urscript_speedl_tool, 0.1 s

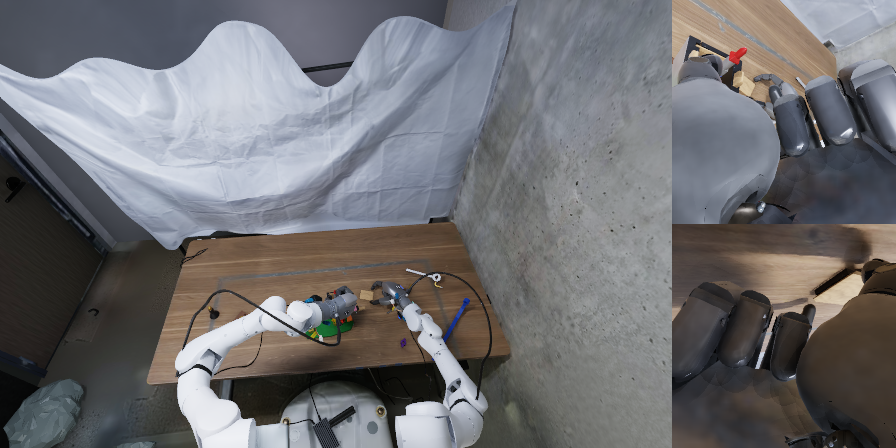R 134 1299 706, -49 87 10, -20 0 -98, 54, tips -76 -135 221, -76 -201 222, -31 -144 124, -10 -148 121, 4 -149 111. L -22 1038 572, -13 47 87, 99 5 12, 53, tips -58 130 228, -56 195 230, -23 143 133, -4 147 129, 11 154 118. Camera 1311, -2 75 67, 100 3 0

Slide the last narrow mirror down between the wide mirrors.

speedl(in_tool([0.001, 0.002, 0.015, 0.00, 0.00, 0.00]), a=5) # right
rq_move(114) # right
set_thumb([0.000, 0.000, 0.000]) # right
set_index([0.000, 0.000, 0.000]) # right
set_middle([0.000, 0.000, 0.000]) # right
set_ring([0.000, 0.000, 0.000]) # right
set_little([0.000, 0.000, 0.000]) # right
speedl(in_tool([0.000, 0.000, 0.000, 0.00, 0.00, 0.00]), a=5) # left
rq_move(104) # left
set_thumb([0.000, 0.000, 0.000]) # left
set_index([0.000, 0.000, 0.000]) # left
set_middle([0.000, 0.000, 0.000]) # left
set_ring([0.000, 0.000, 0.000]) # left
set_little([0.000, 0.000, 0.000]) # left
